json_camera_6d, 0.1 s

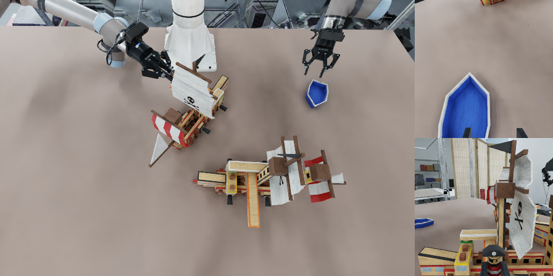R -133 -231 698, 80 60 3, -55 75 -37, 19. L 478 -287 854, -15 88 44, -92 -29 26, 59. Camera 704, 5 -42 -91
{"right": {"position": [-0.133, -0.231, 0.698], "rotation": [0.248, -0.282, -0.927, -0.552, 0.745, -0.374], "gripper": 0.019}, "left": {"position": [0.478, -0.287, 0.854], "rotation": [-0.356, 0.369, -0.859, -0.923, -0.285, 0.260], "gripper": 0.059}}

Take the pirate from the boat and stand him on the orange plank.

{"right": {"position": [-0.130, -0.228, 0.701], "rotation": [0.248, -0.281, -0.927, -0.552, 0.746, -0.374], "gripper": 0.000}, "left": {"position": [0.478, -0.287, 0.854], "rotation": [-0.356, 0.369, -0.859, -0.923, -0.285, 0.260], "gripper": 0.059}}
